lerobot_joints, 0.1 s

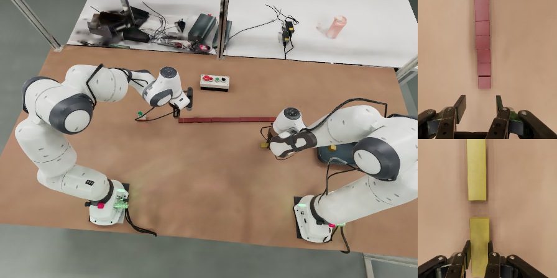R joints 23 7 9 -156 1 162 117, 334 -309 33, -3 0 -100, -100 -10 3, 28. L joints -12 18 -23 -127 14 142 41, 460 217 96, 0 0 -100, -100 -9 0, 48. Camera -141 14 1178, 39 1 -92, 8 -100 2
{"right_j1.pos": 23.2, "right_j2.pos": 7.1, "right_j3.pos": 8.7, "right_j4.pos": -155.8, "right_j5.pos": 1.0, "right_j6.pos": 162.2, "right_j7.pos": 116.5, "right_grip.pos": 31, "left_j1.pos": -12.3, "left_j2.pos": 17.9, "left_j3.pos": -22.7, "left_j4.pos": -127.1, "left_j5.pos": 14.0, "left_j6.pos": 142.1, "left_j7.pos": 41.0, "left_grip.pos": 54}

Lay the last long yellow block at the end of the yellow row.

{"right_j1.pos": 24.3, "right_j2.pos": 9.3, "right_j3.pos": 7.1, "right_j4.pos": -155.5, "right_j5.pos": -2.2, "right_j6.pos": 165.1, "right_j7.pos": 119.5, "right_grip.pos": 0, "left_j1.pos": -12.3, "left_j2.pos": 17.9, "left_j3.pos": -22.7, "left_j4.pos": -127.1, "left_j5.pos": 14.0, "left_j6.pos": 142.1, "left_j7.pos": 41.0, "left_grip.pos": 54}
